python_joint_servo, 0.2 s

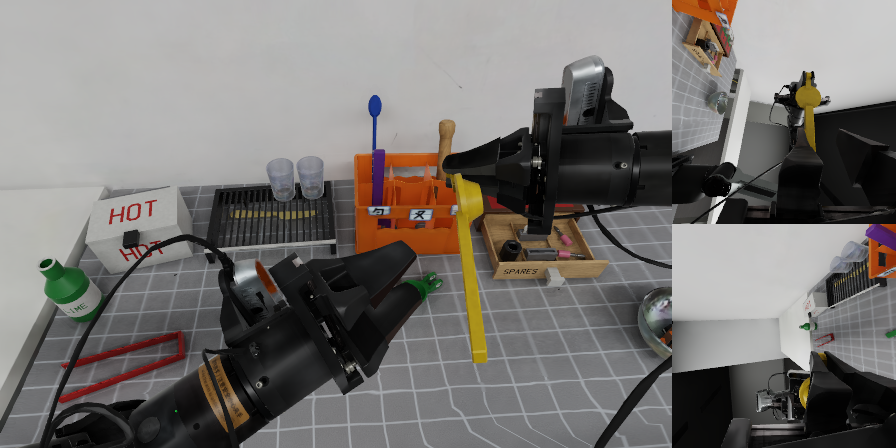R joints 6 76 -56 82 62 -11, 294 -72 340, 32 91 -25, -8 -24 -97, 10. L joints -61 67 -25 -4 -44 -102, 181 -5 334, 51 -84 17, 8 24 97, 40. Camera 11 35 589, 66 2 -75, 0 -100 -3
right.servo_j([0.097, 1.332, -0.980, 1.423, 1.089, -0.192])
right.gripper.move(0.010)
left.servo_j([-1.068, 1.168, -0.443, -0.074, -0.773, -1.784])
left.gripper.move(0.040)

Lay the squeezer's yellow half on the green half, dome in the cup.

right.servo_j([0.095, 1.332, -0.979, 1.423, 1.091, -0.192])
right.gripper.move(0.000)
left.servo_j([-1.062, 1.186, -0.456, -0.074, -0.781, -1.786])
left.gripper.move(0.041)
